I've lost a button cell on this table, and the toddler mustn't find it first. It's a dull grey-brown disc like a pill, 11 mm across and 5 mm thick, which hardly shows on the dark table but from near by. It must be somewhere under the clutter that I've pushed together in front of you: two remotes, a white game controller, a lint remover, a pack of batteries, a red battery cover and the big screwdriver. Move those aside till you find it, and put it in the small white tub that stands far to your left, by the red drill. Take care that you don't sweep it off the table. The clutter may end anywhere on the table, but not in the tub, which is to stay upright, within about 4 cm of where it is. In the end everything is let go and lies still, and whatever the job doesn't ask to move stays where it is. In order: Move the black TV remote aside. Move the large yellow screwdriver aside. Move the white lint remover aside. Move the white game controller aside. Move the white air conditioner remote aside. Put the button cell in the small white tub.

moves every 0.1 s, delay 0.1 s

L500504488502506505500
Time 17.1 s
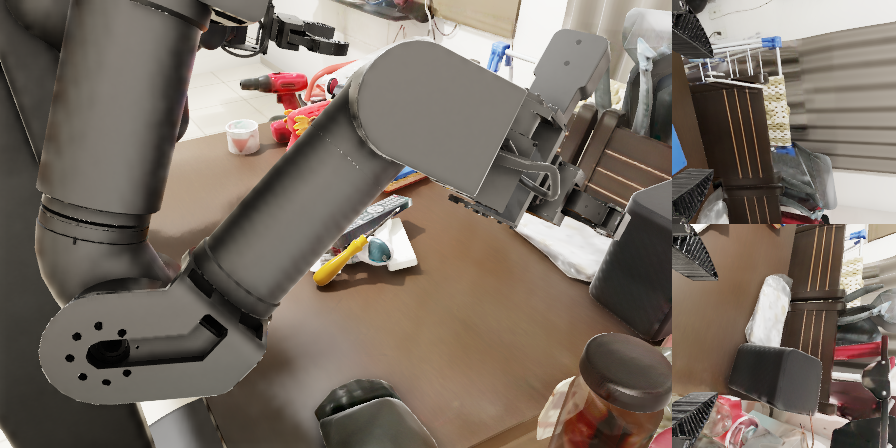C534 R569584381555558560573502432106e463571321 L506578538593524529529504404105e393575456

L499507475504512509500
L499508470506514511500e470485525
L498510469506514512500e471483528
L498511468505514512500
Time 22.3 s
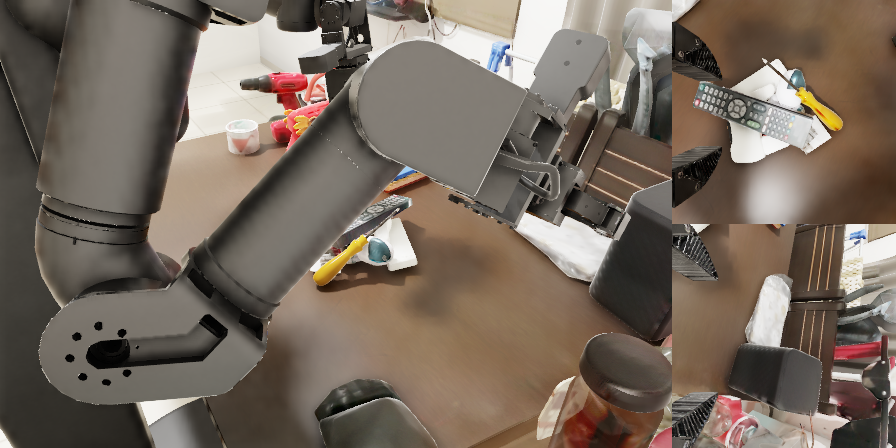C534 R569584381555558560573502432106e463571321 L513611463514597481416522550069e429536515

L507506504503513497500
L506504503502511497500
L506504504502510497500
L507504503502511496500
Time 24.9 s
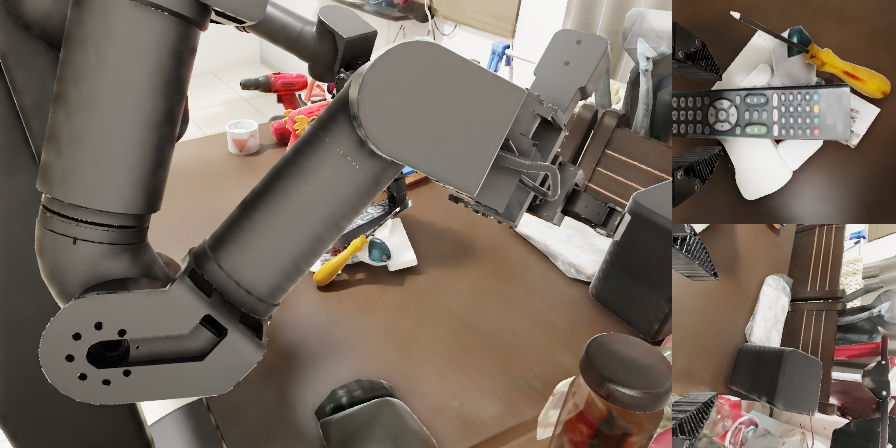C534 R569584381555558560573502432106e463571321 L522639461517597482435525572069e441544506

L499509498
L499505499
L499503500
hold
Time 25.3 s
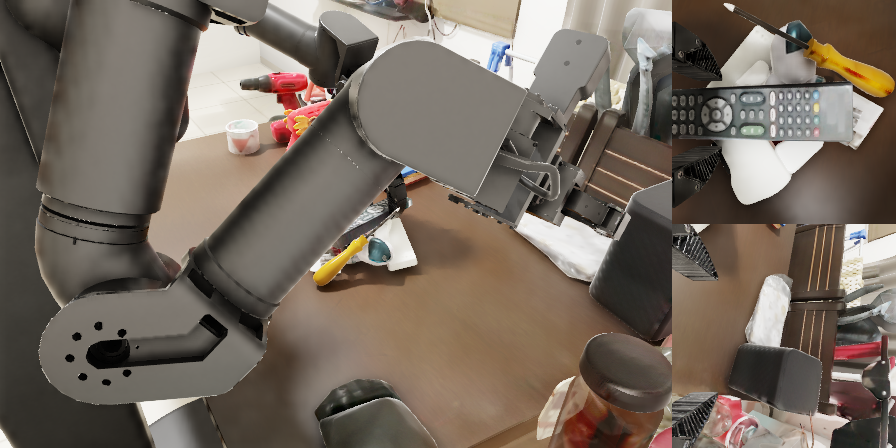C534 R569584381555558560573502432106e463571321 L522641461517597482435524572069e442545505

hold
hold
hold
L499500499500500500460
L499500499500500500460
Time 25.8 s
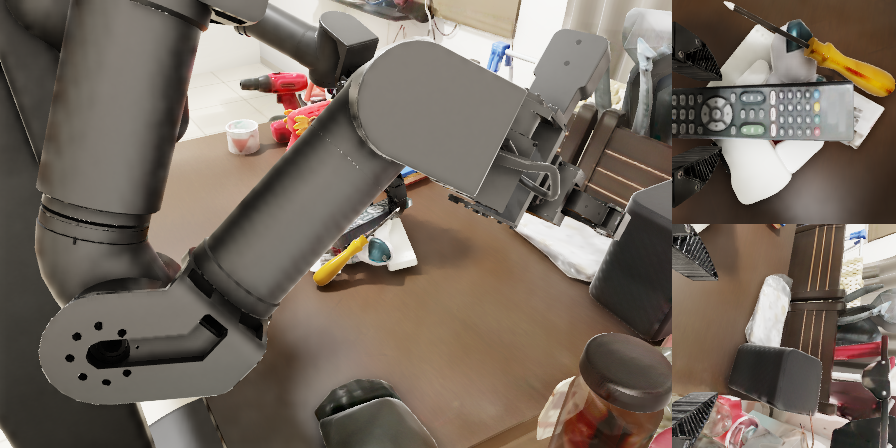C534 R569584381555558560573502432106e463571321 L522641461517597482435524572057e442545505

L500500500500500500460
L500500500500500500460
L500500500500500500460
L500500500500500500460
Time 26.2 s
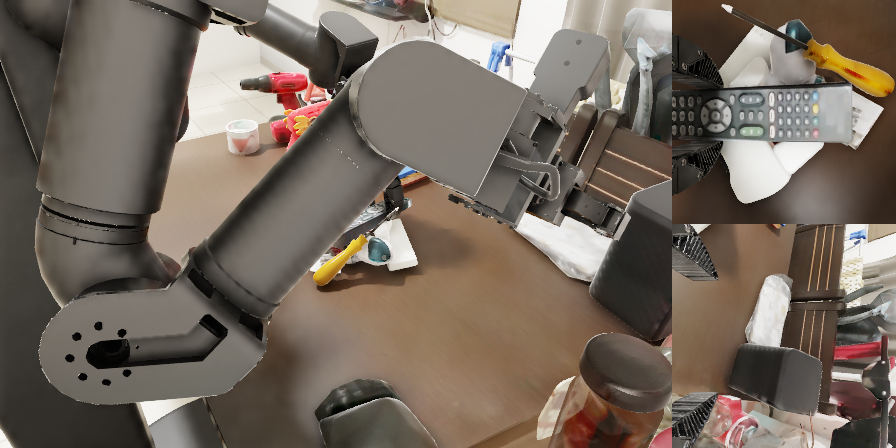C534 R569584381555558560573502432106e463571321 L522641461517597482435524572053e441545505

hold
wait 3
L497480504
L495459508
L491454520501501500490
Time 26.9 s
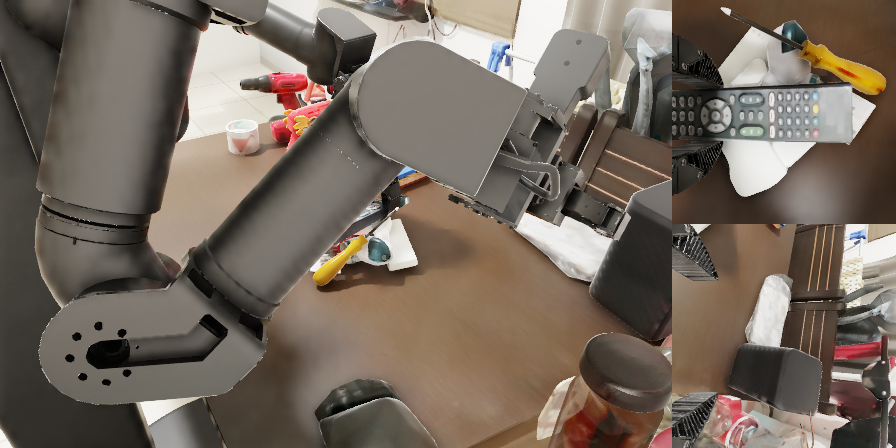C534 R569584381555558560573502432106e463571321 L519634462515597482434523572053e438543508

L485461529503502501490
L480480533504502502490
L481492530504503502490
L480498527504503503490
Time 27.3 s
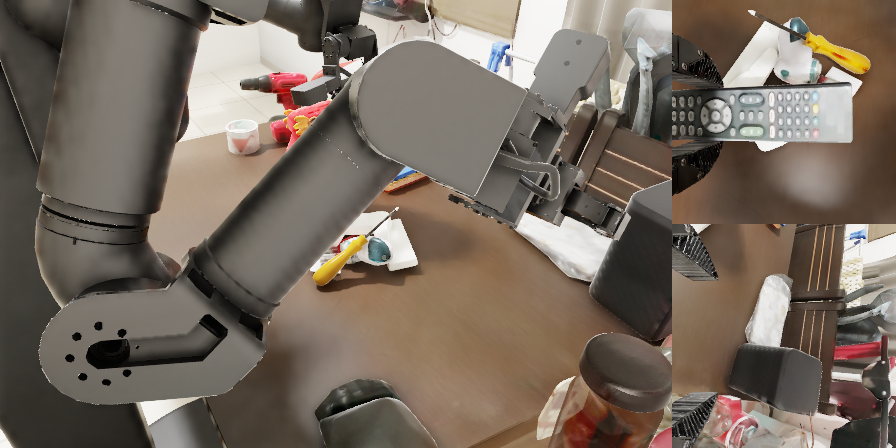C534 R569584381555558560573502432106e463571321 L510625475511599487437517576053e431537514

L481498528504502503490
L480499529504502502490
L481500530504502502490
L481499529504503502490
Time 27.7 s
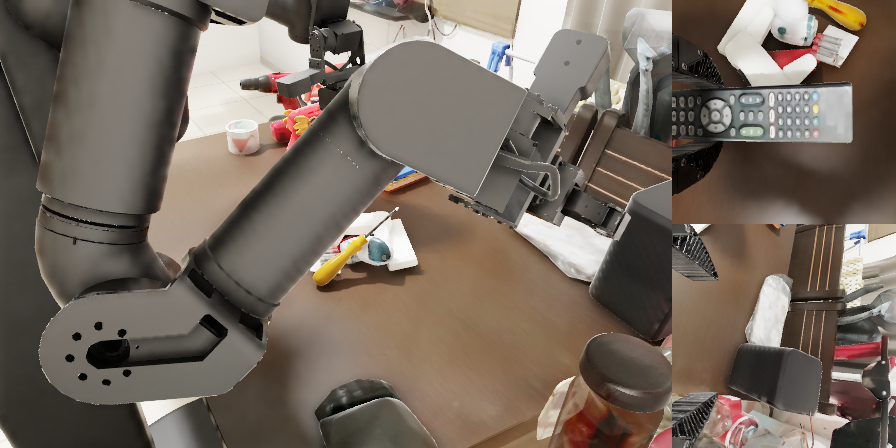C534 R569584381555558560573502432106e463571321 L501626486506599492439510579053e425533517

L481499529504503502490
L481499529504502502490
L481504529504502503490
L481508529504503503490
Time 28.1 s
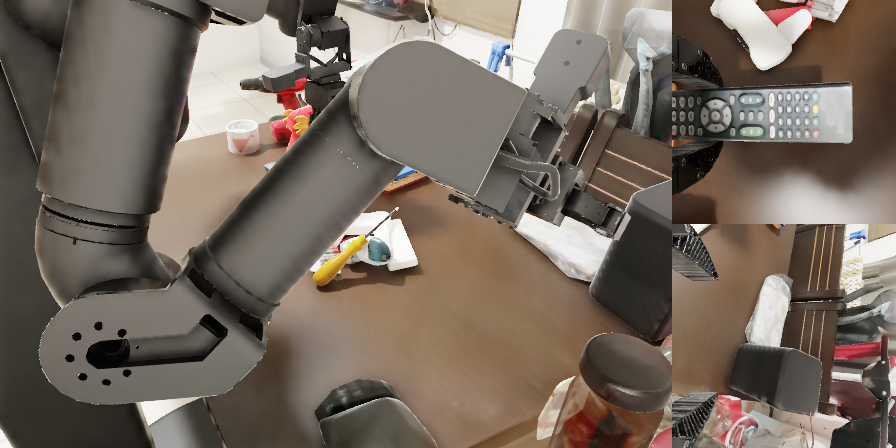C534 R569584381555558560573502432106e463571321 L494627495502600496442504581053e421531518

L482510527504503503490
L487520518503501502490
L492529511
L492530506
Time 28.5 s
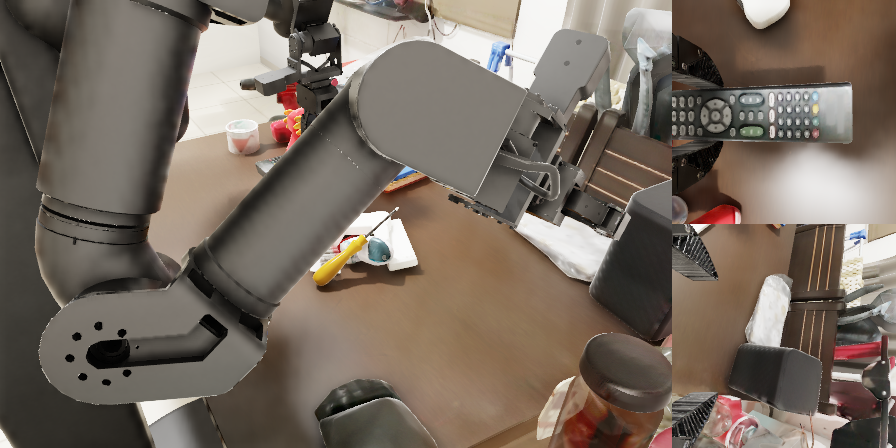C534 R569584381555558560573502432106e463571321 L488635504500600501444500583053e420532518

L495518504
L498515501
L501515499
L500516499
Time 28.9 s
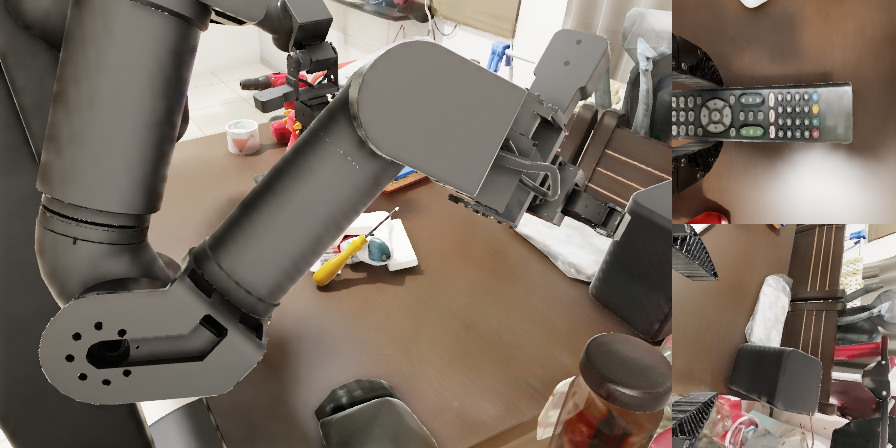C534 R569584381555558560573502432106e463571321 L487643505500600500444499583053e421535517

L500513500
L500510500
L500508500
L500507500
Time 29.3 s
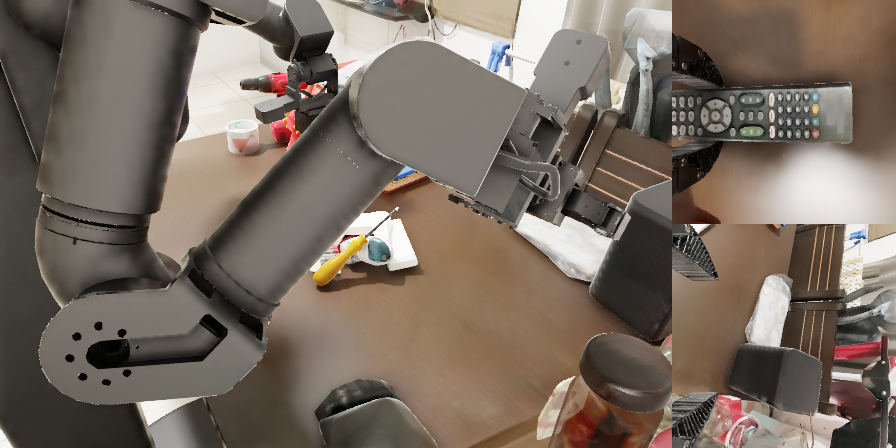C534 R569584381555558560573502432106e463571321 L487647505500600500444499583053e422537515

L500507500
L501507500
L501507500
L500504500
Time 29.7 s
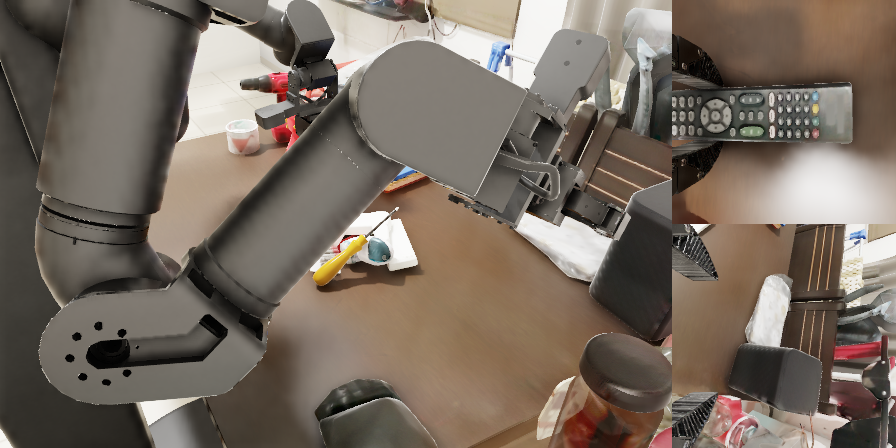C534 R569584381555558560573502432106e463571321 L487650505500600500444499583053e423538515

hold
hold
hold
L501499500500500499514
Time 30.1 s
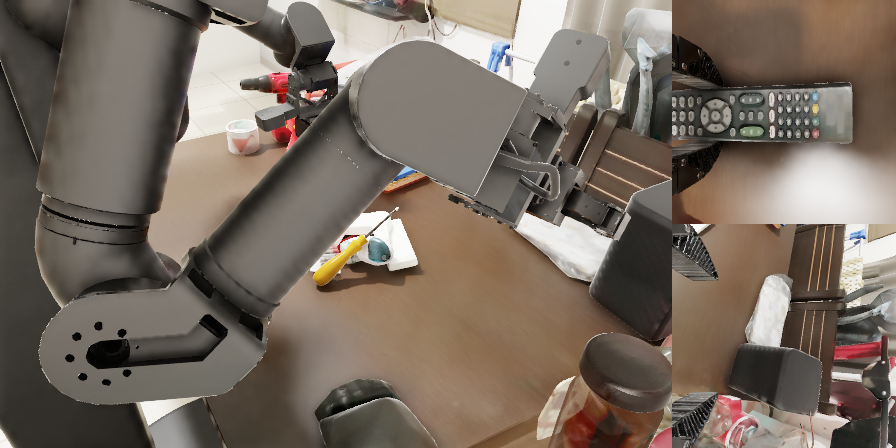C534 R569584381555558560573502432106e463571321 L487650505499600500444499583053e423539515

L501499500500500500513
L500500500500500500511
L501500500500500500505
L501499500
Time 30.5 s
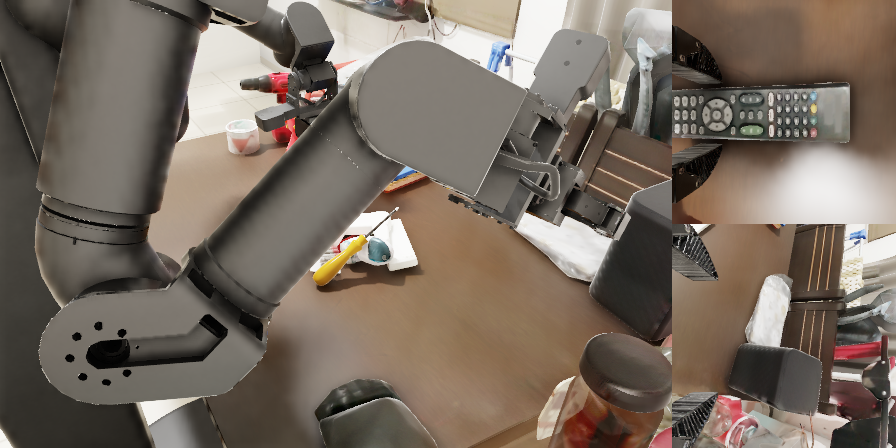C534 R569584381555558560573502432106e463571321 L487650505500600500444500583065e422538515

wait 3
L501478495
L501456489
L505461479500501497500
L506478470501501496500
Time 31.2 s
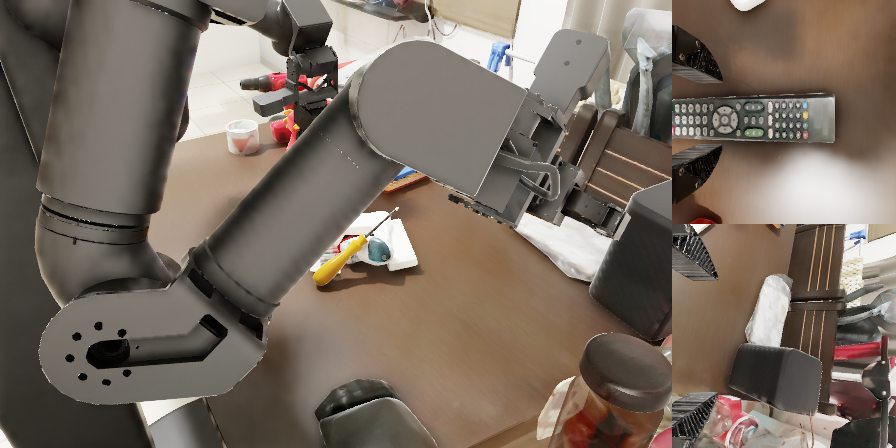C534 R569584381555558560573502432106e463571321 L488637499501600501444500583065e419536516

L501488464501501497500
L500493477
L500495477501501498500
L502494471502500498500
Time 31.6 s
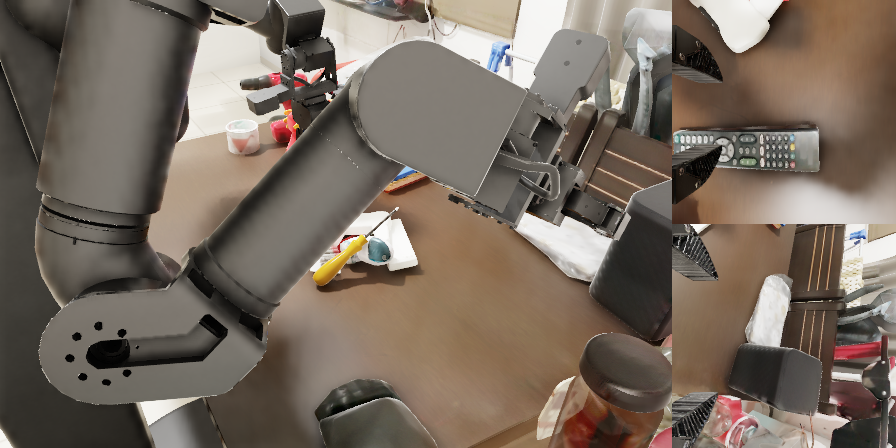C534 R569584381555558560573502432106e463571321 L489634490504600503444500583065e417537516

L501494460501502498500
L501496474
L501496474500501498500
L502495471502500497500
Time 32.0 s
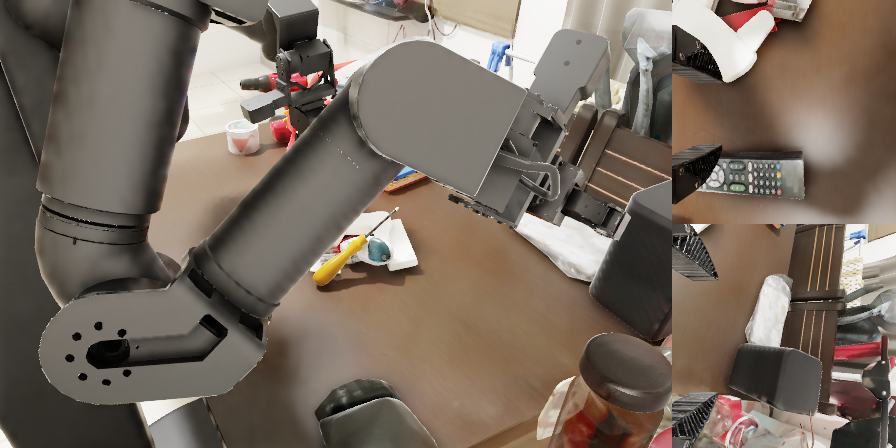C534 R569584381555558560573502432106e463571321 L490632479507600505445499584065e418540514

L502494460501501497500
L500496473
L500496474500501499500
L502495470502501498500
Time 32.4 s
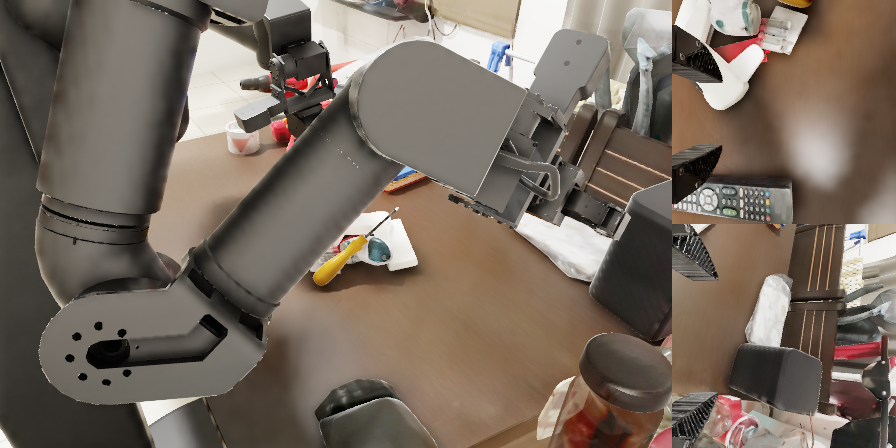C534 R569584381555558560573502432106e463571321 L491629467510599507446499584065e419545511

L502494460501502497500
L499497473
L499497474500501499500
L501495470501501498500
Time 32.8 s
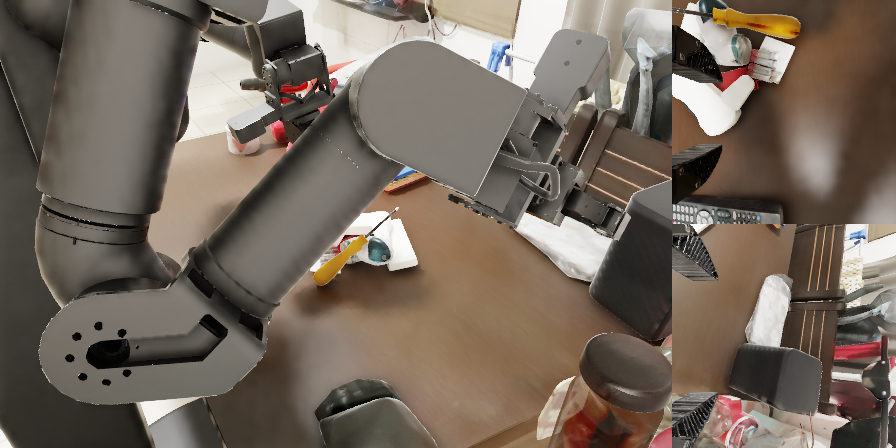C534 R569584381555558560573502432106e463571321 L493627454514599509447500585065e423551506

L501494460500502498500
L499497474
L500497474501501498500
L501495470502500497500
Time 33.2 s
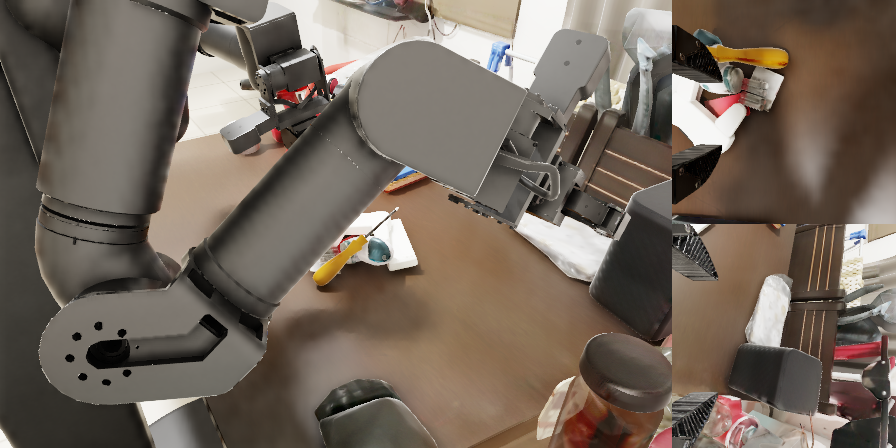C534 R569584381555558560573502432106e463571321 L494624443518598511448500585065e428556501

L500494461500501498500e519512482
L499497474e516505489
L501497481501501499500
L502497482502501498500
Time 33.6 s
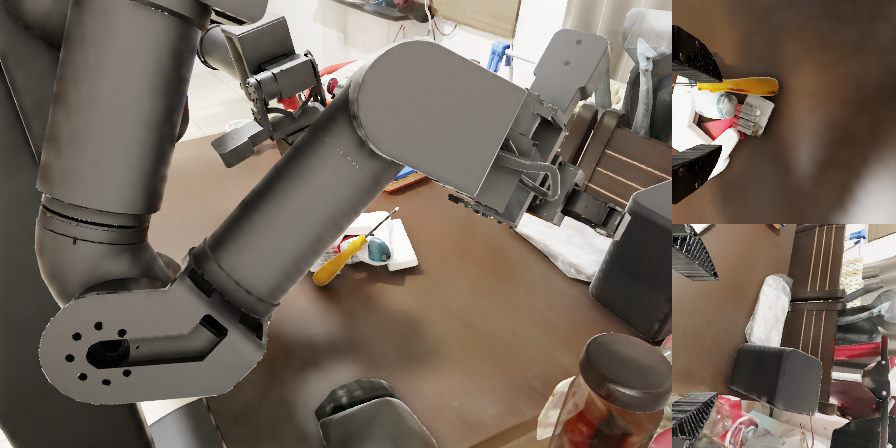C534 R569584381555558560573502432106e463571321 L495622432520597512449500586065e433559495

L501497481
L499499485
L499499489e511499496
L499499491501500499500e512497498
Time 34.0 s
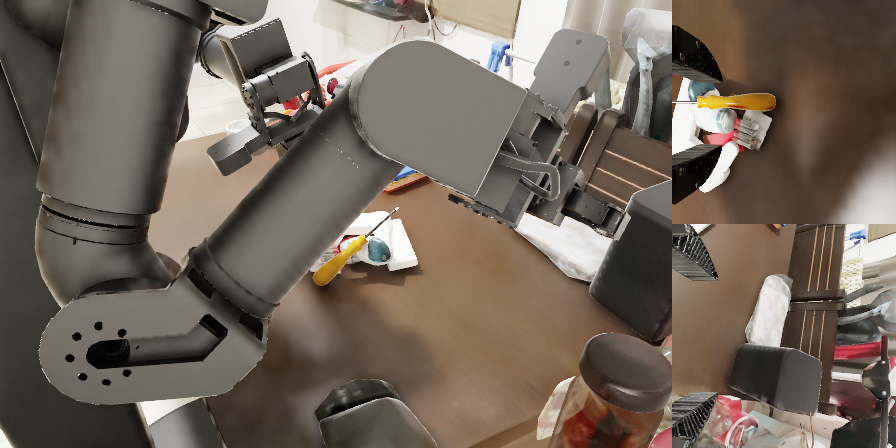C534 R569584381555558560573502432106e463571321 L495622427521597512449500586065e436561492

L500499493
L500499492
L500499493
L500499493
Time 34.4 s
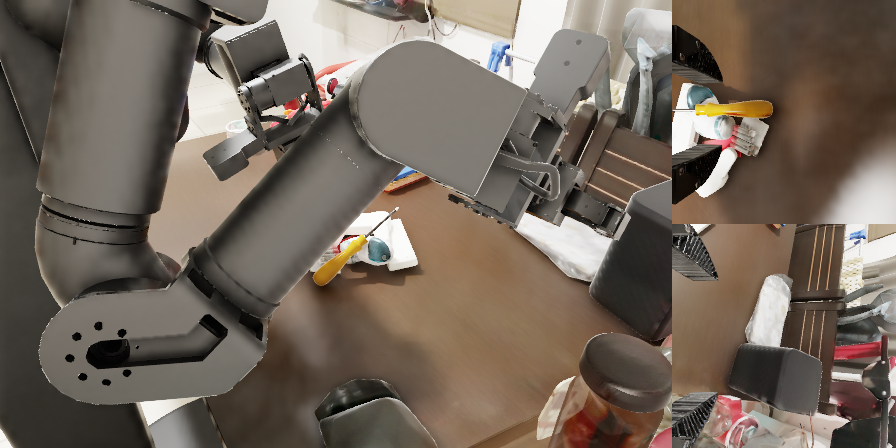C534 R569584381555558560573502432106e463571321 L496621423522597513449500586065e440560491

L500500495e510495500
L499501498e508495502
hold
hold
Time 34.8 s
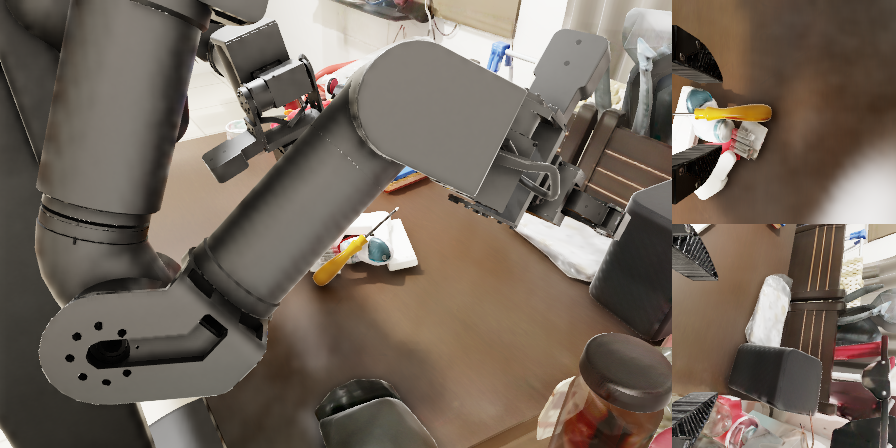C534 R569584381555558560573502432106e463571321 L495621422522597513449500586065e441560491

hold
hold
L502515501500500499476
L503530502500500499476
L499527504501500501482
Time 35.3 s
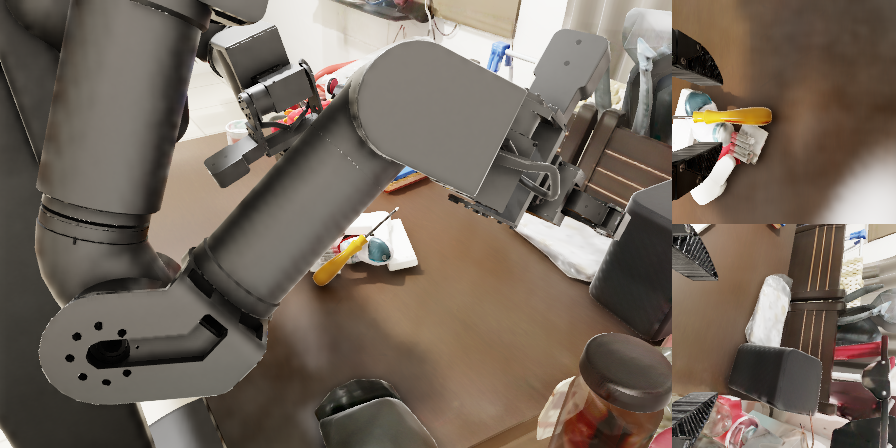C534 R569584381555558560573502432106e463571321 L497627423523596513449501586045e441561490

L500525504501500501494
L504526503
L502526503e503500498
L501515501e505499499
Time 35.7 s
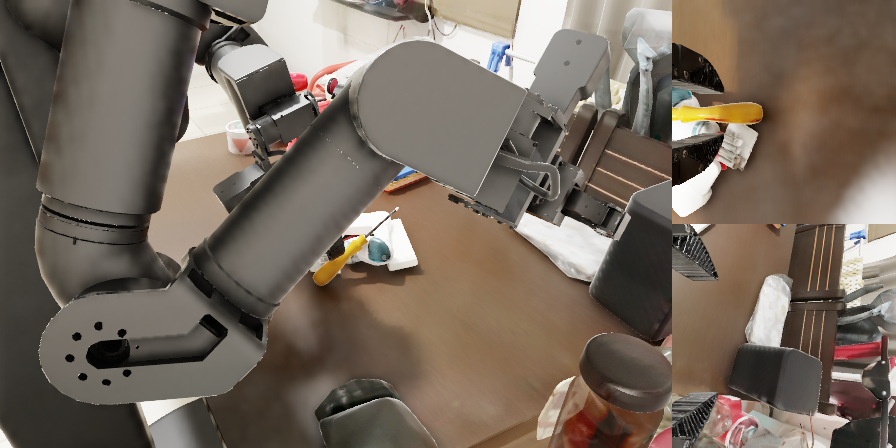C534 R569584381555558560573502432106e463571321 L498636424523597513449501586042e440561490

L502512502
L503512502
L502513502
L501511501
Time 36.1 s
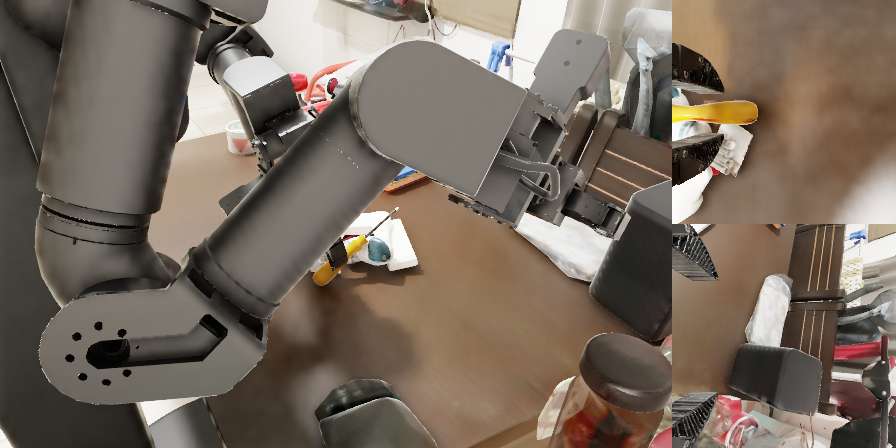C534 R569584381555558560573502432106e463571321 L499641425523596513449500586042e441561489

L500509500
L500508500
L500508500
L500508500
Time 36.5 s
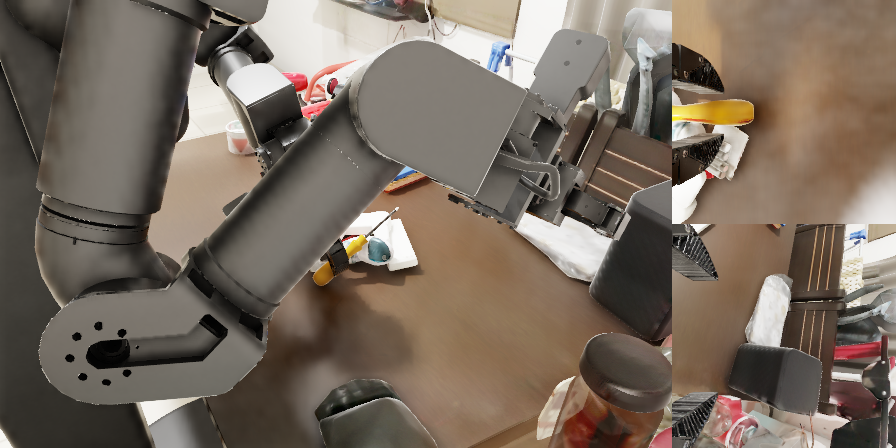C534 R569584381555558560573502432106e463571321 L500644425523596513449500586042e441562488

L500507500
L500504499
hold
hold
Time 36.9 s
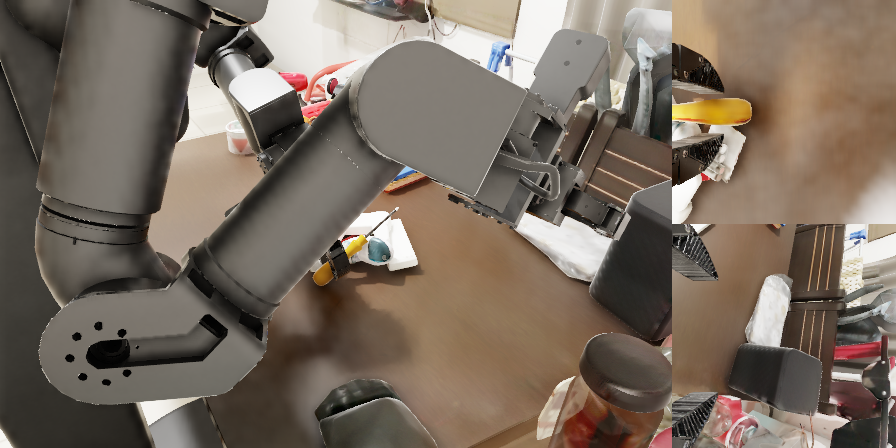C534 R569584381555558560573502432106e463571321 L500645425523596513449500586042e441562488

hold
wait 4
L500500500500500500460
L500500500500500500460
L500500500500500500469
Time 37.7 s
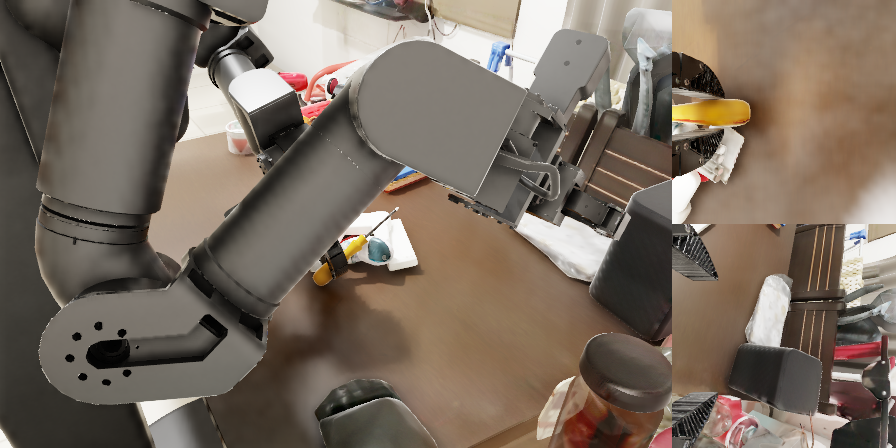C534 R569584381555558560573502432106e463571321 L500645425523597513449500586028e441562488

L500500500500500500474
L500500500500500500474
L500500500500500500474
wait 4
L496478499
L492455497
L488452499499503501490
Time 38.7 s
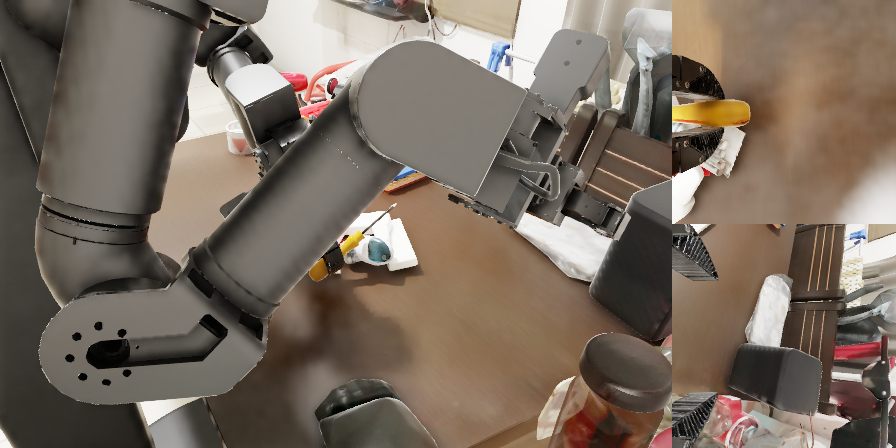C534 R569584381555558560573502432106e463571321 L496635424522597513450499587028e441560491

L482460505499505502490
L480475510500510505490
L482486510500515507490
L482493514501516507490
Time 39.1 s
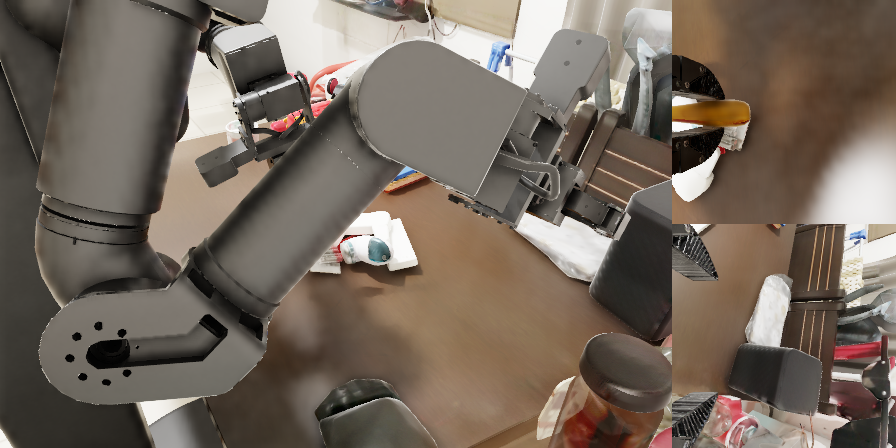C534 R569584381555558560573502432106e463571321 L488627426516598510463497593028e440555497

L480496516501516507490
L476499517500516508490e504476520
L476500518500516508490e505475518
L476500519501517507490
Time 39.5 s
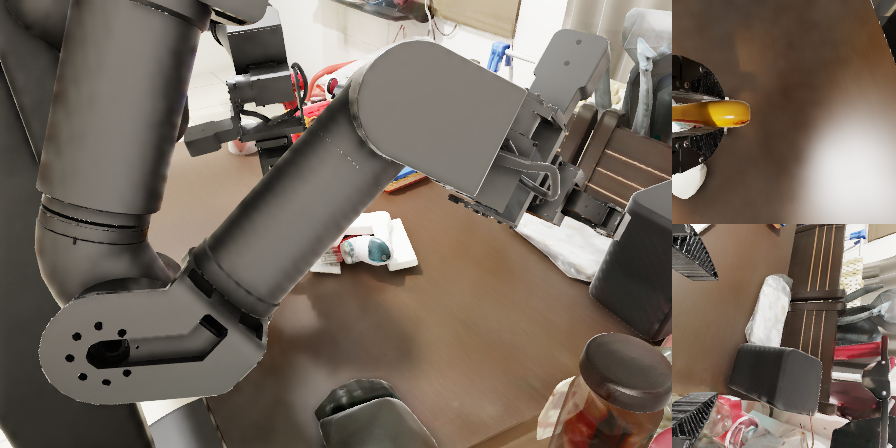C534 R569584381555558560573502432106e463571321 L477626433505600506490494599028e441546505

L476500517501517507490
L475500517501516508490
L476501517501516508490
L476501518501516508490
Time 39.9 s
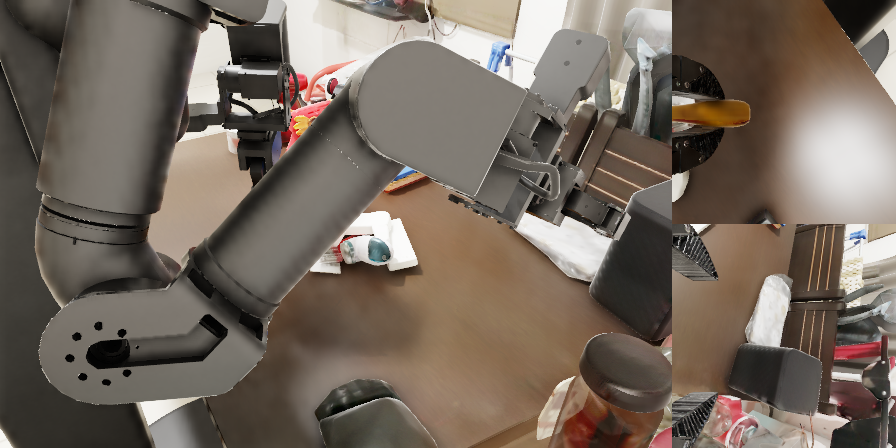C534 R569584381555558560573502432106e463571321 L467627438497600507513494599028e441541508

L475501518501516508490
L476502517501516508490
L477503516501516509490
L480505514501516509490
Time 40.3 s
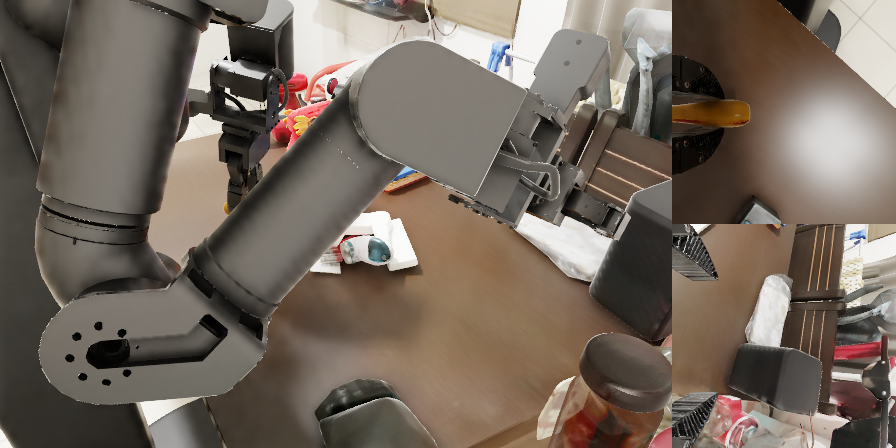C534 R569584381555558560573502432106e463571321 L456628445485598510539497592028e444538509

L482508513501516508490
L484519511501511505490
L487527509500506503490
L487525506500503503490
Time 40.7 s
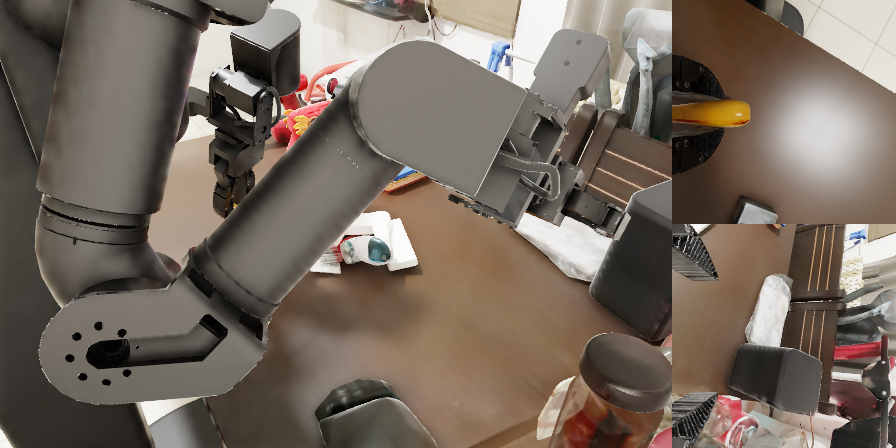C534 R569584381555558560573502432106e463571321 L450636449480597512552500585028e446539507

L493521503
L497519500
L499517500
L499513500
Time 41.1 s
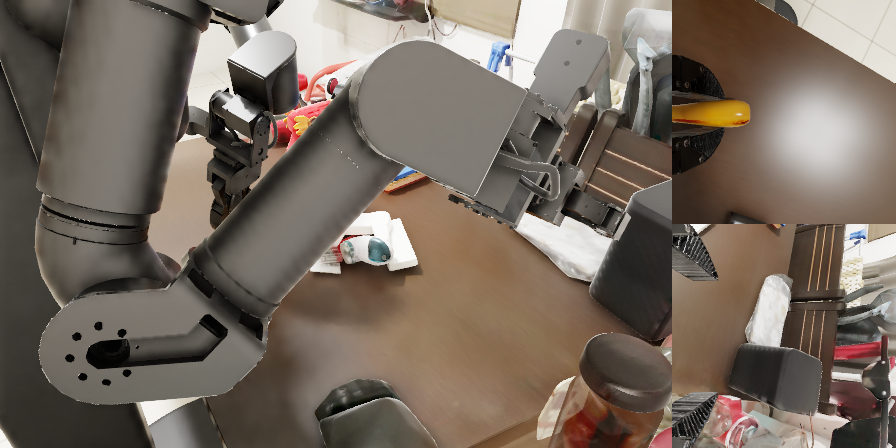C534 R569584381555558560573502432106e463571321 L449643449479597513553500585028e445543505

L499511500
L499509500
L499507500
L499507500
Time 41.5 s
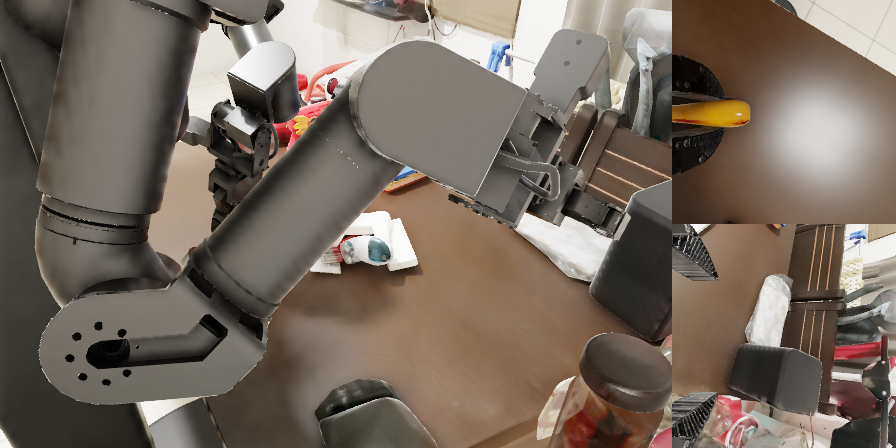C534 R569584381555558560573502432106e463571321 L449646449479597513553500585028e445544504

L499507500
L499507500
L500504500e496505498
Le496504499
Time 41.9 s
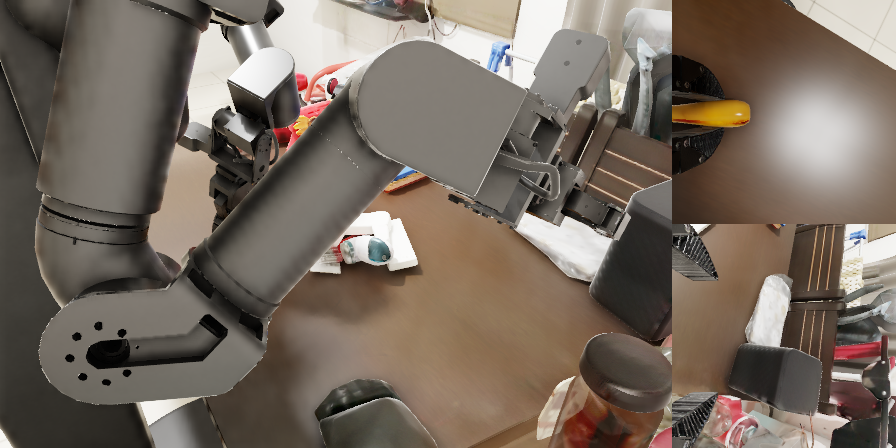C534 R569584381555558560573502432106e463571321 L449649449479597513553500585028e445545503

hold
hold
hold
L500501500500500500540
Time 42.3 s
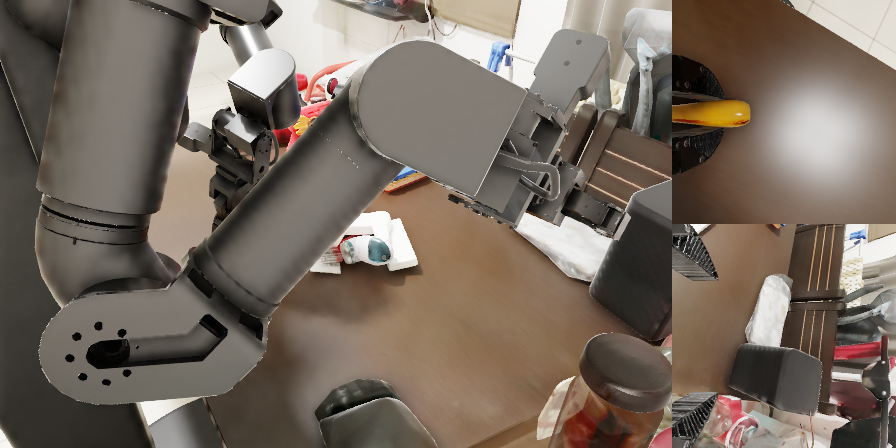C534 R569584381555558560573502432106e463571321 L449649449479597513553500585029e444546503

L500501500500500500540
L500500500500500500540
L500499500500500500522
L500500500500500500509
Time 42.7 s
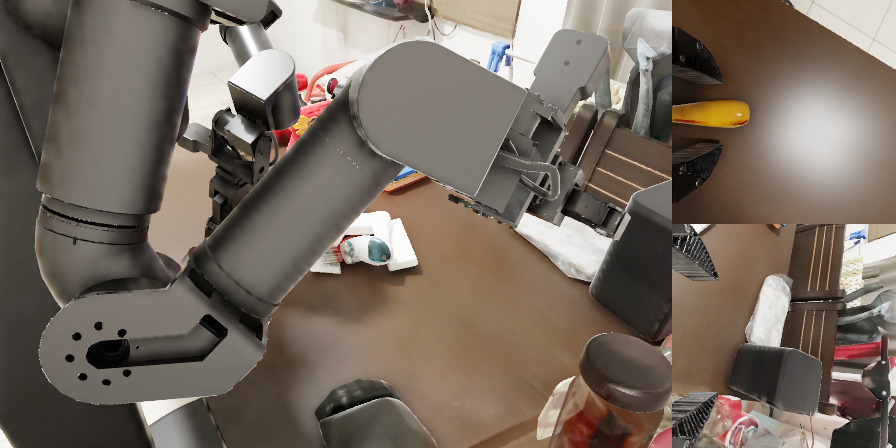C534 R569584381555558560573502432106e463571321 L448649449479597513553500585070e444546503

hold
hold
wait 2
L505477499
L510455498
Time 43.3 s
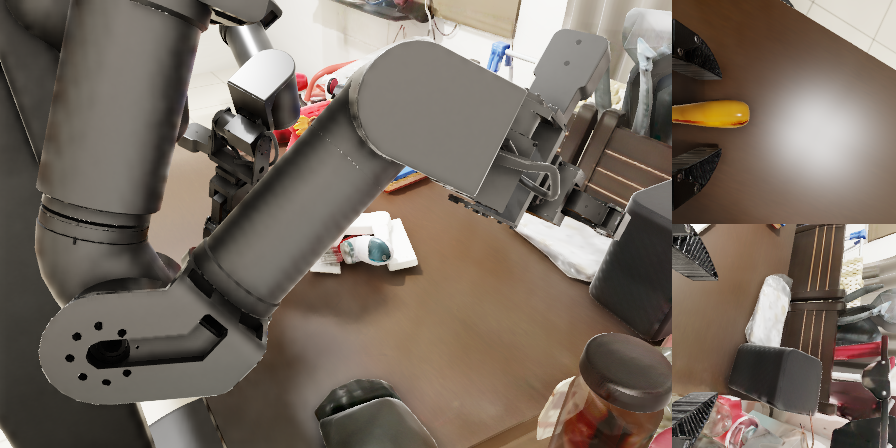C534 R569584381555558560573502432106e463571321 L449643449478597513553501585072e445544504

L525461496499499497500
L533477495498498495500
L535483494498498495500
L522489496499499497500
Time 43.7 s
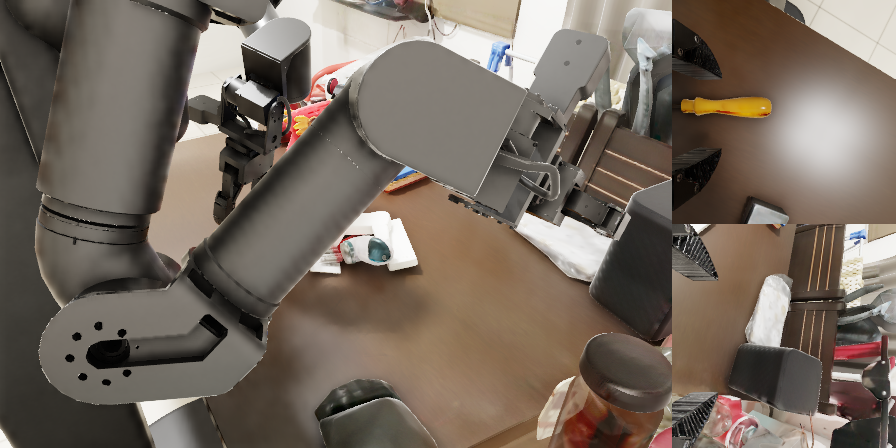C534 R569584381555558560573502432106e463571321 L460633447483598510551500586072e449539505

L523491496499500498500
L529490494499499498500
L538488493499498496500
L525493495499499497500
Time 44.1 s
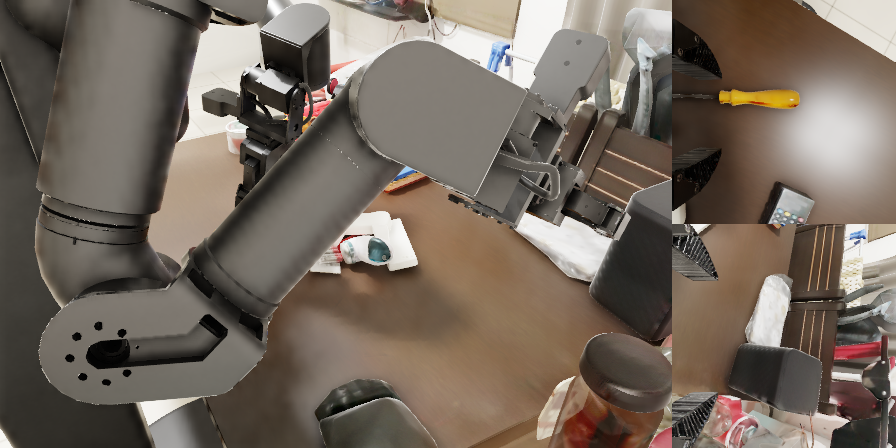C534 R569584381555558560573502432106e463571321 L470630445485598509549500587072e454536504

L524493495499499497500
L529490494498499497500
L537488492498499497500
L525492496e509499493
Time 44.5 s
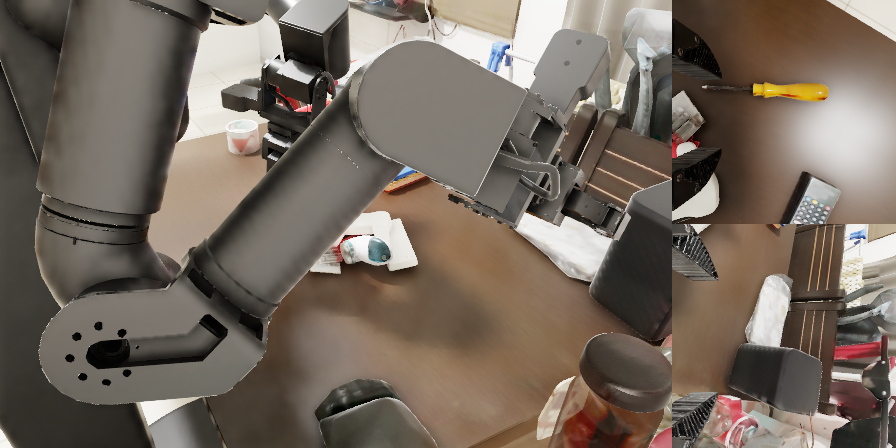C534 R569584381555558560573502432106e463571321 L482626442489599506548500588072e459534501

L524492495499499497500e508500493
L528491493498498497500
L536488491498498497500
L525492496
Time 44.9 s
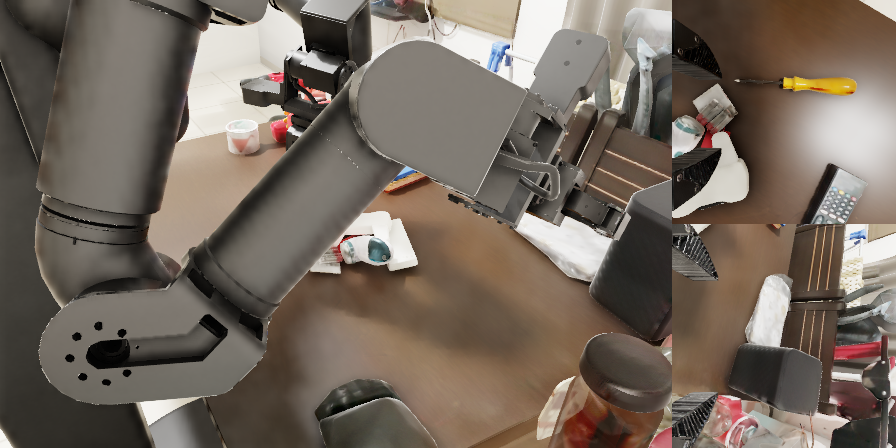C534 R569584381555558560573502432106e463571321 L492623440492600504547500589072e463533498

L524492496499499498500
L529491494498499497500
L535488492498499496500
L524492495
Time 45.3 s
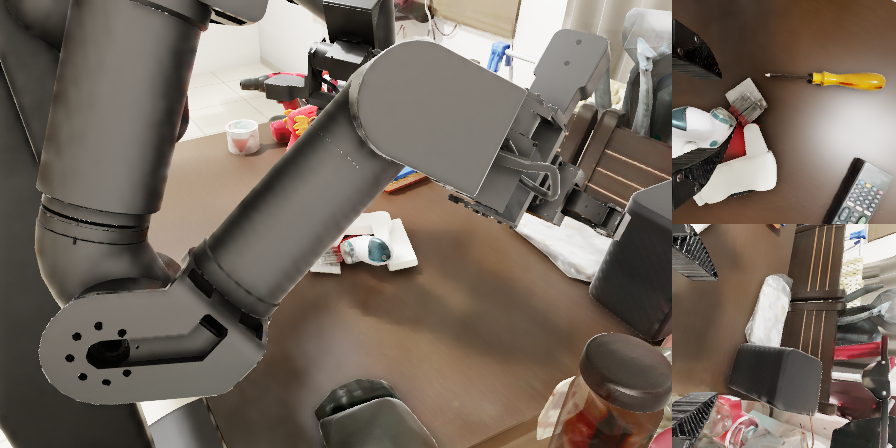C534 R569584381555558560573502432106e463571321 L502620438495600502545500589072e468530495

L520493496500499498500
L519494497
L518493497499499498500
L515495497e503501495
